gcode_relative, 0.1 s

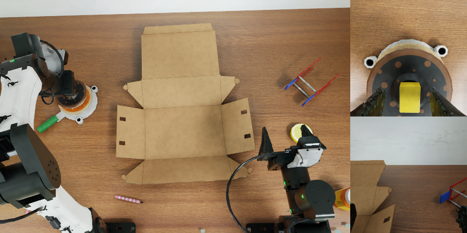R 242 -232 183, 100 7 -5, 7 -100 -4, 94. L 413 363 104, 33 0 -95, 3 -100 1, 45. Camera 17 12 867, 36 3 -93, 0 -100 -3

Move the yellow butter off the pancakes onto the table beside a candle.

T2 G91 G1 X-0.3 Y0.4 Z0.0 A0.0 B0.0 C0.0 S44.1
